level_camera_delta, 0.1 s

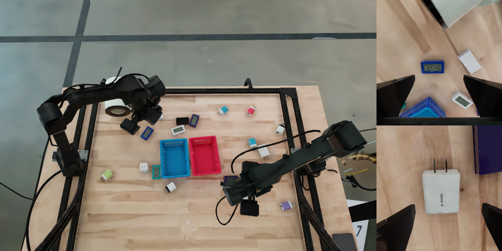R 212 974 175, 2 100 2, 12 -2 99, 63. L -193 935 457, -2 100 0, 53 1 85, 80. Camera 1031, -1 91 42, 100 1 0

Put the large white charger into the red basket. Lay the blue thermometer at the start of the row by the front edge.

R499502499500500500499 L502503497500500500500
